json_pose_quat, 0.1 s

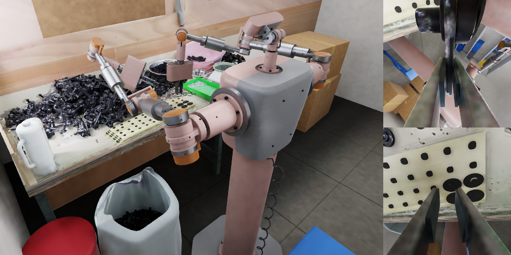R 542 -22 93, 2 9 -100, -10 -99 -9, 17. L 512 144 201, -53 -71 -47, 20 -64 74, 6. Camera -487 752 740, 63 -53 -56, -64 -77 0
{"right": {"position": [0.542, -0.022, 0.093], "rotation": [0.043, -0.998, 0.049, -0.006], "gripper": 0.017}, "left": {"position": [0.512, 0.144, 0.201], "rotation": [0.423, 0.856, -0.027, -0.295], "gripper": 0.006}}

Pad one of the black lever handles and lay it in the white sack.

{"right": {"position": [0.541, -0.037, 0.075], "rotation": [0.023, -0.999, -0.008, -0.031], "gripper": 0.012}, "left": {"gripper": 0.000}}
